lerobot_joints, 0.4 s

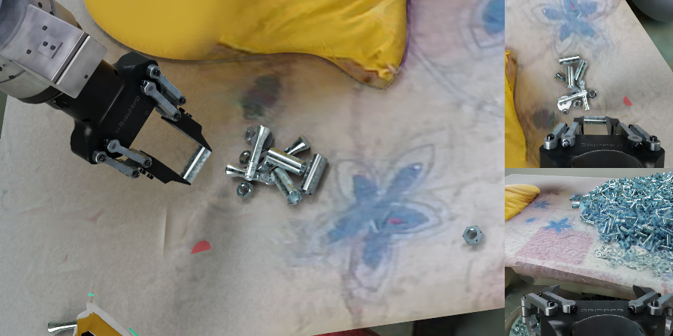R joints -112 77 72 135 20 -33 -39, 297 -330 111, 78 23 -58, 26 -96 -3, 103. L joints 124 69 -45 -77 -40 -15 41, 539 272 43, 0 0 -100, -81 59 0, 32. Camera 109 -233 710, 46 49 -74, 4 -84 -54
{"right_j1.pos": -112.1, "right_j2.pos": 76.6, "right_j3.pos": 72.4, "right_j4.pos": 135.2, "right_j5.pos": 20.1, "right_j6.pos": -33.2, "right_j7.pos": -39.1, "right_grip.pos": 100, "left_j1.pos": 123.6, "left_j2.pos": 69.1, "left_j3.pos": -45.5, "left_j4.pos": -76.6, "left_j5.pos": -39.7, "left_j6.pos": -14.8, "left_j7.pos": 41.2, "left_grip.pos": 31}

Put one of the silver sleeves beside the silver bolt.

{"right_j1.pos": -112.1, "right_j2.pos": 76.6, "right_j3.pos": 72.4, "right_j4.pos": 135.2, "right_j5.pos": 20.1, "right_j6.pos": -33.2, "right_j7.pos": -39.1, "right_grip.pos": 100, "left_j1.pos": 119.3, "left_j2.pos": 65.5, "left_j3.pos": -42.3, "left_j4.pos": -84.7, "left_j5.pos": -20.6, "left_j6.pos": -23.7, "left_j7.pos": 32.4, "left_grip.pos": 26}
